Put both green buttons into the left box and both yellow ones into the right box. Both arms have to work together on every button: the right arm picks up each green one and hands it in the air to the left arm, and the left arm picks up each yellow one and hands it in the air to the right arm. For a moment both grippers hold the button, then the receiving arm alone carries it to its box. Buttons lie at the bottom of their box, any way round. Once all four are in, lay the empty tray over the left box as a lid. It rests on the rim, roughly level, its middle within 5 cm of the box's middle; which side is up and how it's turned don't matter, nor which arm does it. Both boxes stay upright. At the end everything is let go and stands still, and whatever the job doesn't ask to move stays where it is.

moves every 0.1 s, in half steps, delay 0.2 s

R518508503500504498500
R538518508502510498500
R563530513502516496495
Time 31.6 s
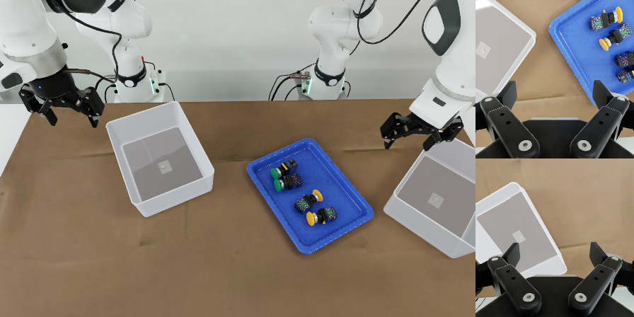C555 R412640366496600500400496502088e399583484 L602648361500600505400500507087e599589477

R583540516502522494495
R593546516502524492495
R597548514502526490500
R595548514502526490500
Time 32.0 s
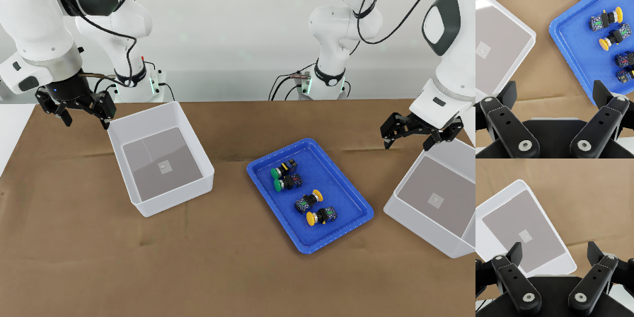C555 R420643368496600502400496509082e400583484 L602648361500600505400500507087e599589477

R595548514503526488500
R570536509500520490500
R570536509500520490493
R576536511500524490493
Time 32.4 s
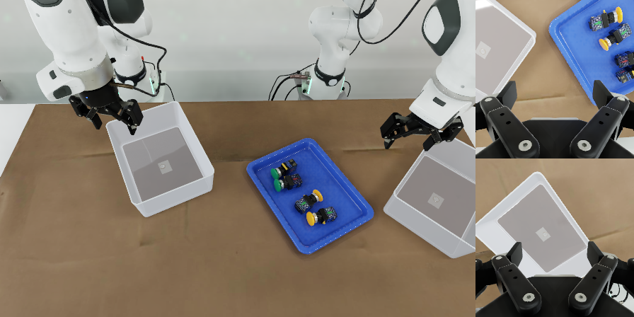C555 R434650371499600504402499521082e402583483 L602648361500600505400500507087e599589477

R587540514502526490494
R572534511502520492500
R574536511502520492500
R580538512500522490500
